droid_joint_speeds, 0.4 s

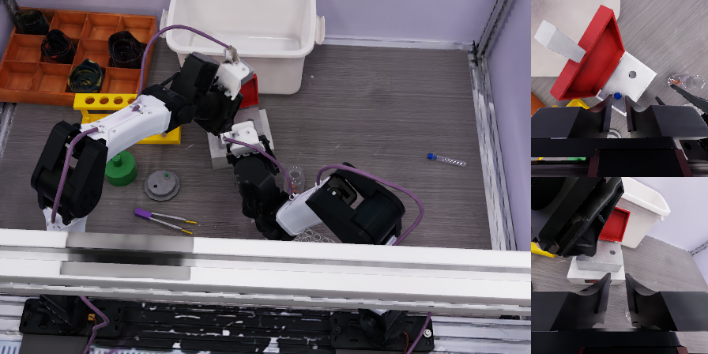R joints 51 106 41 55 46 -10, 363 -42 116, 99 10 -13, 14 -95 29, 29. L joints -31 112 84 -19 8 8, 422 28 112, 51 -47 -72, -67 -74 1, 25. Camera -391 -88 1284, 50 2 -87, 5 -100 0

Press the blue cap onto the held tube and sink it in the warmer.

[-0.54, -0.50, 0.22, -1.50, -0.40, -0.66, 0.66, 0.02, -0.18, 0.00, -0.17, 0.01, 0.01, 0.70]
